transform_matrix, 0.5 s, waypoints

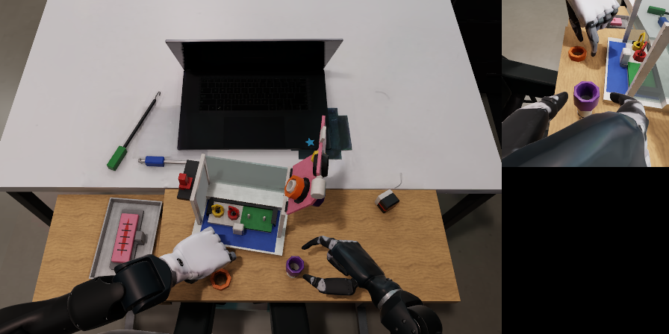R 353 -108 83, -4 86 -51, 100 8 5, 48, tips 11 87 164, 12 154 178, -5 101 117, -19 108 113, -38 117 110. L 342 77 27, 0 0 -100, 54 -84 0, 52, tips 10 96 159, 11 167 162, 26 112 111, 34 109 111, 57 108 108. Camera 133 -19 880, 47 4 -88, 9 -100 0
right matrix: -0.083 0.996 -0.040 0.353 0.507 0.077 0.858 -0.108 0.858 0.051 -0.511 0.083; gripper: 0.048; thumb: 0.011 0.087 0.164; index: 0.012 0.154 0.178; middle: -0.005 0.101 0.117; ring: -0.019 0.108 0.113; little: -0.038 0.117 0.110
left matrix: 0.844 0.536 0.001 0.342 0.536 -0.844 0.001 0.077 0.001 0.000 -1.000 0.027; gripper: 0.052; thumb: 0.010 0.096 0.159; index: 0.011 0.167 0.162; middle: 0.026 0.112 0.111; ring: 0.034 0.109 0.111; little: 0.057 0.108 0.108

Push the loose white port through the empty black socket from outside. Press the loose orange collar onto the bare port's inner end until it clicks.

right matrix: -0.042 0.998 -0.045 0.353 0.499 0.060 0.865 -0.113 0.866 0.014 -0.500 0.074; gripper: 0.055; index: 0.012 0.153 0.178
left matrix: 0.844 0.536 0.001 0.342 0.536 -0.844 0.001 0.077 0.002 0.000 -1.000 0.027; gripper: 0.057
